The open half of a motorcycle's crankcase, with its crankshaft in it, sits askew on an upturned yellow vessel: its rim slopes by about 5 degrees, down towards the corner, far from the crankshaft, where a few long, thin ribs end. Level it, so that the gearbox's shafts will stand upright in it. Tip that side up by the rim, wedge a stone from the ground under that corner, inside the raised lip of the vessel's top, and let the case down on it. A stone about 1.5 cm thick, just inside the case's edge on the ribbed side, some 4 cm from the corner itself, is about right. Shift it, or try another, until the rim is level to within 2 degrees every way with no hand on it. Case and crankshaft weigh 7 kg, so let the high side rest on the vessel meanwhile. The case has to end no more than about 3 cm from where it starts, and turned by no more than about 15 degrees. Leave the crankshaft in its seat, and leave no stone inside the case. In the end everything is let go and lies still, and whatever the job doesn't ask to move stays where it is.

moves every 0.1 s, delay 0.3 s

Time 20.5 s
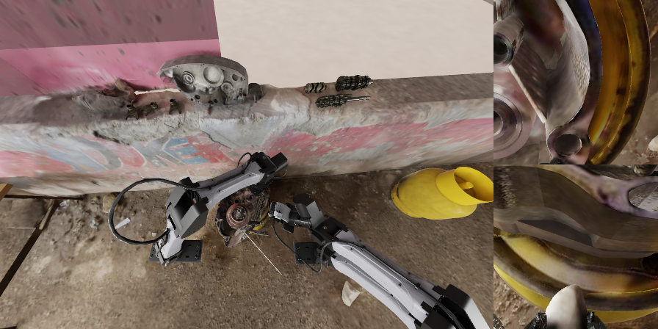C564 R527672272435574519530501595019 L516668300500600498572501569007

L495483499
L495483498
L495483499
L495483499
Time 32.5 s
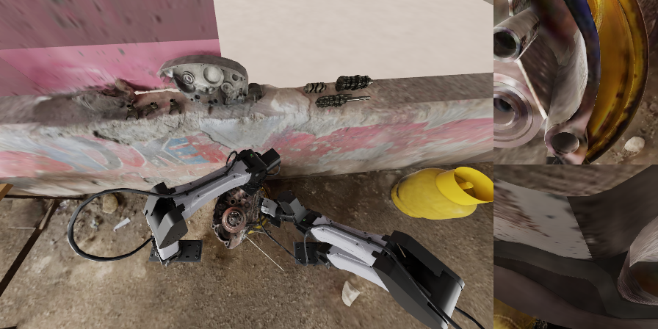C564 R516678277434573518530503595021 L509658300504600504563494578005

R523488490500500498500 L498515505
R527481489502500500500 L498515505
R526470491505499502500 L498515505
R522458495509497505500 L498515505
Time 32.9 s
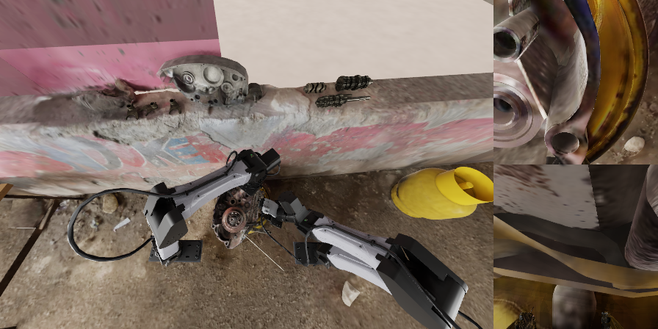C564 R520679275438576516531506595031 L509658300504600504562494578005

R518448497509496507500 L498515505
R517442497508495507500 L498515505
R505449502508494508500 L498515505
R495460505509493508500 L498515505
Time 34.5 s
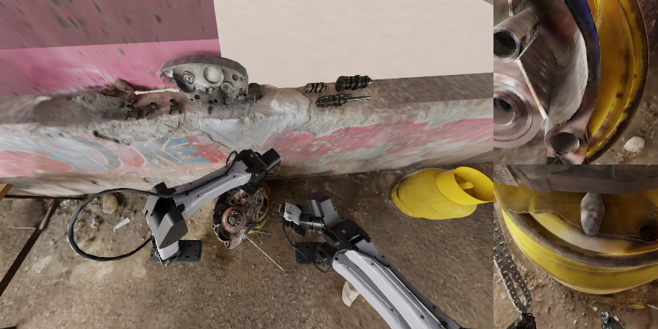C564 R534662269436575517530503595031 L509658300504600504562494578005

L498515505
R502502500 L498515505
R502503500 L498515505
R502503500 L498515505
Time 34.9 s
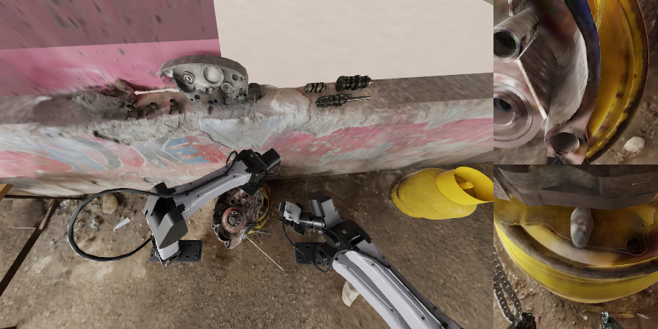C564 R534661270435573520530501596031 L509658300504600504562494578005

R502503500 L498515505
R502502499 L498515505
R501502499 L498515505
R501502499 L498515505
R500502498 L498515505
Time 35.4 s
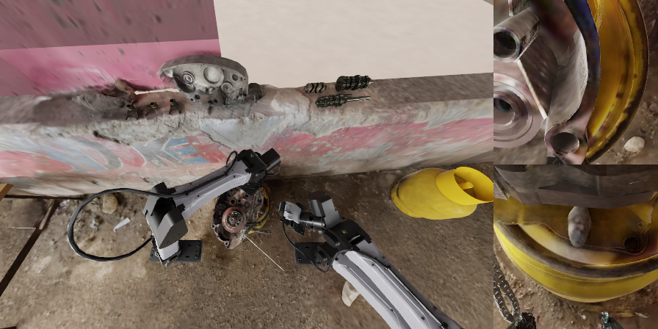C564 R534661271435574520530500595031 L509658300504600504562494578005

R500502498 L498515505
R500501498 L501513503501502502496
R500501498 L503510501502503502496
R500501498 L506510499502506502496
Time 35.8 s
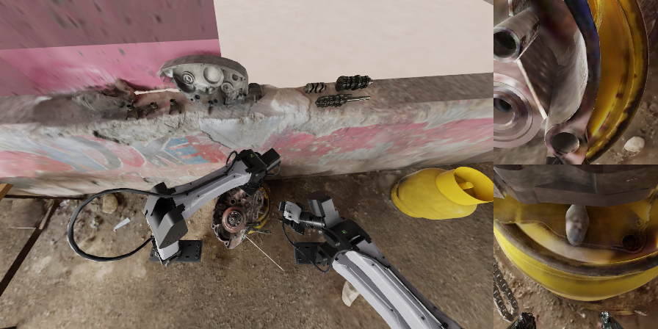C564 R534661271436574521531500595031 L509658300504600504562494578005

R500501498 L509509497503508503496
L512509494503511503496
L515509492503513504496
L517509491504515504496
L519509490504516504496
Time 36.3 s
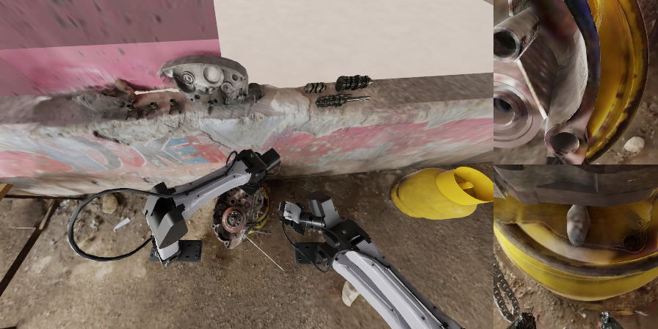C564 R534661271436574520531500595031 L509658300504600504563494578005

L517510491503515504496
R501502499 L516511493502514504496
R501502499 L516513493501513504496
L515514495501512504496
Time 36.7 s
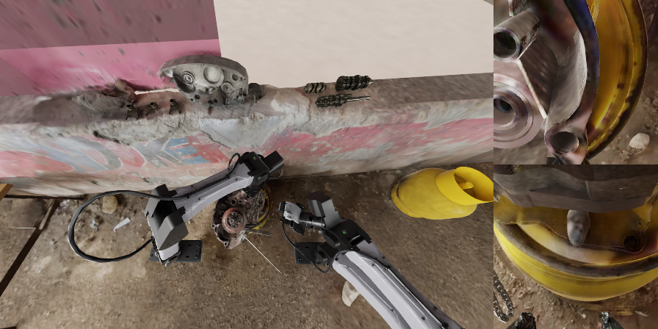C564 R534661271436574520531500595031 L511657297504600507568493573005

R501502499 L515516495500512504496
L515518496500512504496
L514518496499511504496
L514519497499510503496
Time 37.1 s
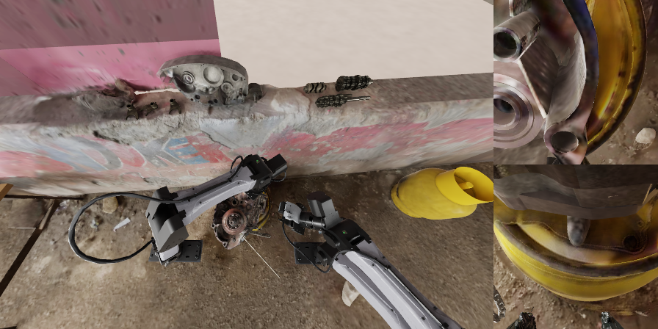C564 R534661271436574520531500595031 L513657296503600508571492570005

L513519498499509503496
L512519499499509503496
L512519499499509503496
L512519499499509503496
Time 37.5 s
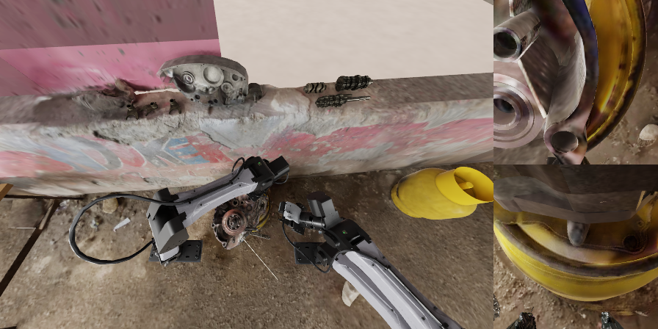C564 R534661271436574520531501595031 L514657295503600508573492568005

L511519500499508503496
L509517501499506503496
L505515503499504502496
L503514503
L503512503
L502511503
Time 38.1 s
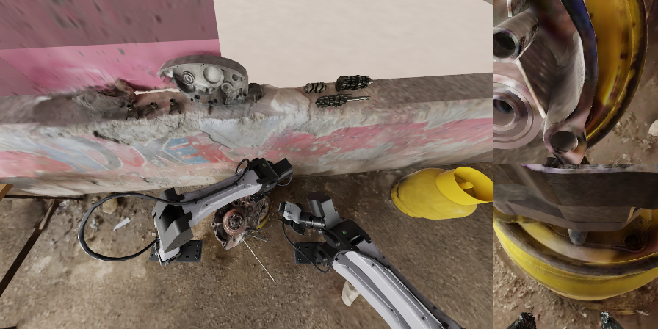C564 R534661270436574520531501595031 L516658293502600507577494564005

L501510503
L500508502
L499505501
L499503500
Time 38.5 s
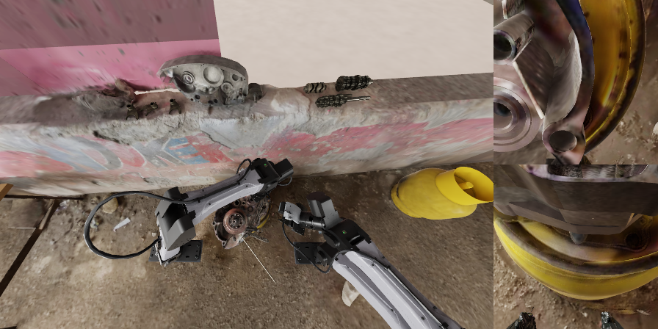C564 R534661270436574520531501595031 L517660294501600507579495562006

L498502499
L498502499
L498502499
L498502499
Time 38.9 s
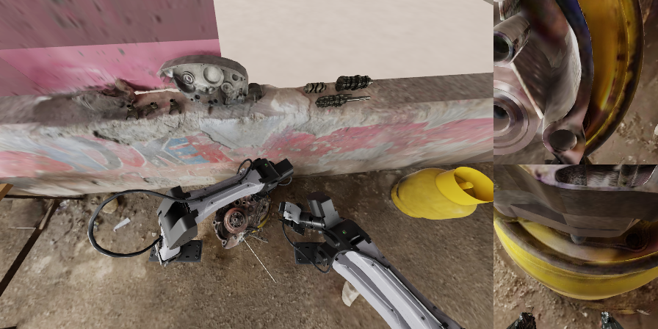C564 R534661270436574520531501595031 L517661294501600507579495561006

L498502499
L498501499
L498501499
L498500499
L498500499
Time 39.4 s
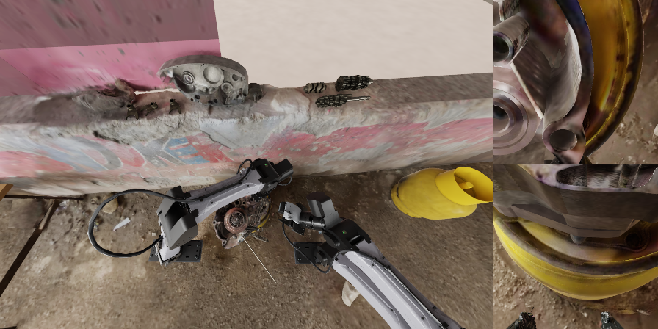C564 R534661270436574520531501595031 L517661295501600507579495561006

L497499500499497501495
L496498502498495501495
L495498504498494501495
L494499505497494501495
L494500506496494501495
L494502506496494501495
L494503507495494501495
L494505507494494501495
L494506507493494501495
L494507507493494501495
L494507507494494501495
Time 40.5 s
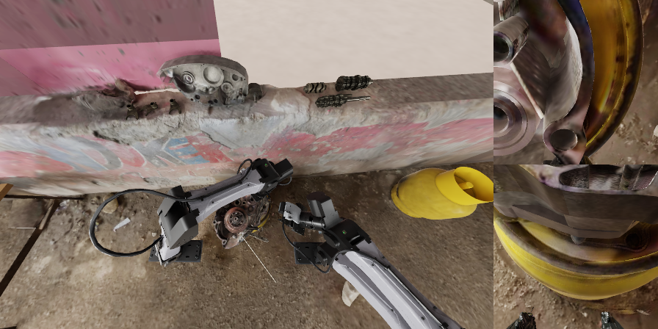C564 R534661270436574520531501595031 L517662295502600506579495561006

L494508507495494501495
L494507506495494502495
L494507506496494502495
L494506506496494502495
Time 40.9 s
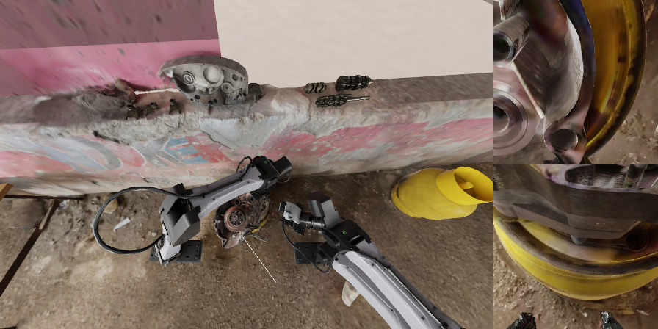C564 R534661270436574520531501595031 L517663295502600503579497562006

L494506505497495502495
L494506505497495502495
L494506506497494502495
L494506505497494502495
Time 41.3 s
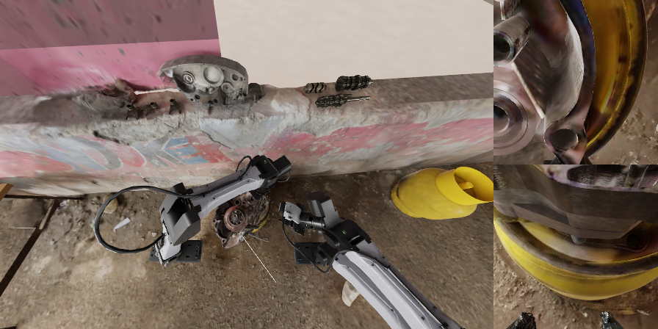C564 R534661270436574520531501595031 L517663295502600502579497562006

L494506505497495502495
L494506505497495502495
L494506505497495502495
L494506505497495502495
L494506505497495502495
L494506505497495502495
L496505503497496502540
L498503501498498502540
L502503498497498500533
L512504492496498497507
L516505490495497495500
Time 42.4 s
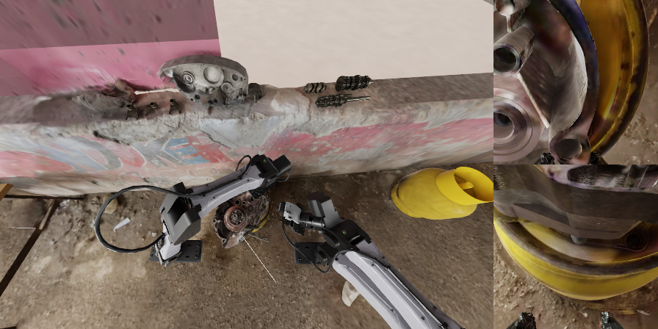C564 R534661270436574520531501595031 L515662297499600503579499561031

L517505489495496495500
L517505489495495494500
L518506489495495494500
L518506489495495494500
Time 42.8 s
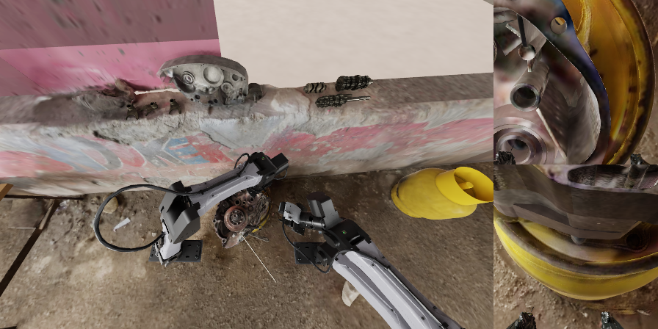C564 R534661270436574520531501595031 L512662299496600505581501559051

L517506490495495494500
L515506491495495494500
L513505493495496495500
L510503496497497495500
L507501498498499497500
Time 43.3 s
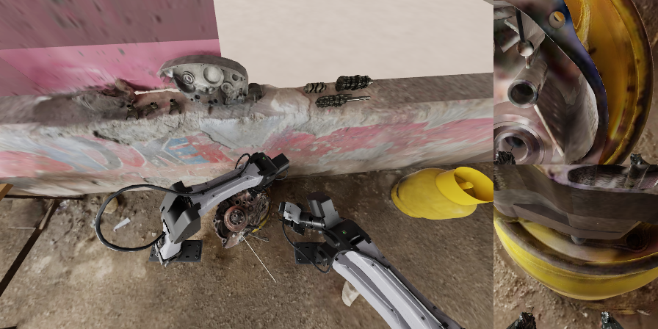C564 R534661270436574520531501595031 L513662298496600504579501561051

L504500499
hold
hold
hold
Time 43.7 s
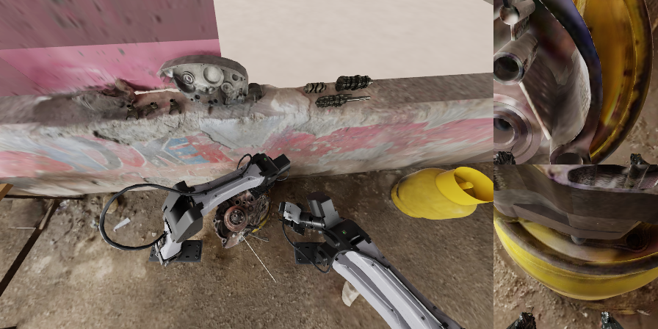C564 R534661270436574520531501595031 L515663297500600501577500563051

hold
L499486501502500498500
L498472501504500497500
L493457500509500496500
L487443499513500497500
L476431498518499498500
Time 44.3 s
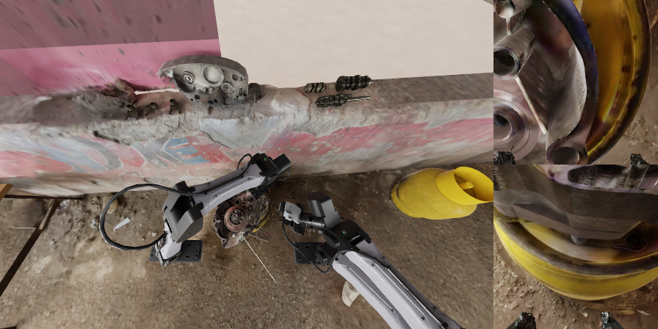C564 R534661270436574520531501595031 L516663297501600501577499563051

L467426500523498500500
L468446502518497502500
L472470502512497504500
L476491502506497507500
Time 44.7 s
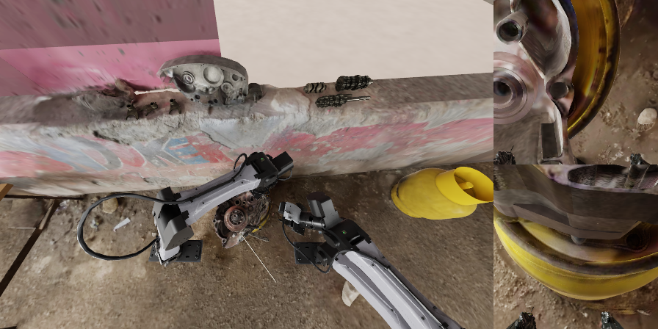C564 R534661270436574520531501595031 L516647296508599513578485561051

L480499502504498507500
L481498502503498506500
L483498501503498506500
L485497501503499504500
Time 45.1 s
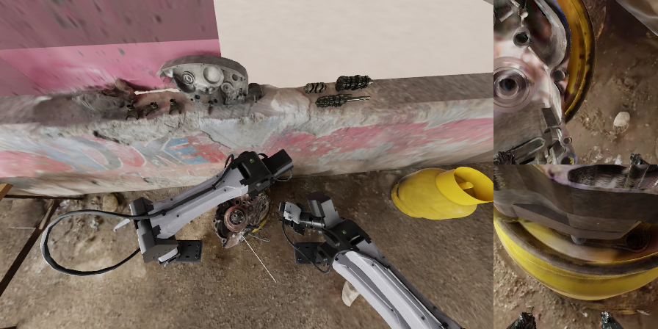C564 R534661270436574520531501595031 L514640296509597521577480561051

L490494500503499502500
L494494501
L499493500
L500496500
